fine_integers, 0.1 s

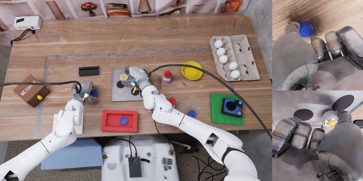R 586 60 26, 14 49 -86, -96 27 0, 40, tips -52 -139 232, -50 -190 233, -19 -137 131, 1 -142 128, 18 -151 119. L 504 225 12, 0 0 -100, 94 34 0, 34, tips -79 144 222, -81 190 223, -42 139 132, -21 145 131, -2 149 119. Camera 102 24 1036, 37 -2 -93, -6 -100 0
58566,5952,2643,-16230,21373,4374,4007,-5216,-13909,23231,-5026,-19036,23314,-1896,-13737,13125,70,-14201,12825,1809,-15063,11899,50401,22526,1159,-18020,-25724,-46,3369,-7919,14358,22152,-8121,19005,22265,-4167,13865,13155,-2071,14470,13140,-171,14921,11931

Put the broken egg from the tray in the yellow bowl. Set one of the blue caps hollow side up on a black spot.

58566,5952,2643,-16230,21373,4374,2862,-5236,-13862,23233,-5025,-19027,23312,-1895,-13736,13126,70,-14201,12825,1809,-15063,11899,50443,22524,1162,-18020,-25724,-46,2396,-7918,14358,22152,-8117,18990,22263,-4167,13865,13154,-2071,14470,13140,-171,14921,11931
